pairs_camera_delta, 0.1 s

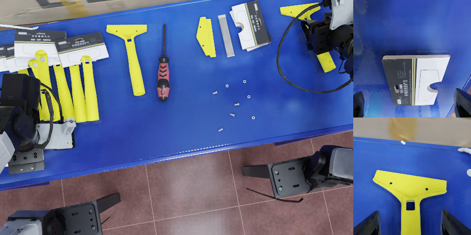R 332 -231 796, -24 -60 76, 95 -32 5, 57. L -338 59 754, -33 20 92, 16 98 -15, 87. Camera 799, 0 -15 -99

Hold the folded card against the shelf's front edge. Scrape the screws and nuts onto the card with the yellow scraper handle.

R: position x=-2 y=-3 z=+6 rotation rx=+0.5 ry=-0.3 rz=-0.9 grip=-1 | L: position x=+2 y=+6 z=+7 rotation rx=-0.9 ry=-0.2 rz=-0.3 grip=+1
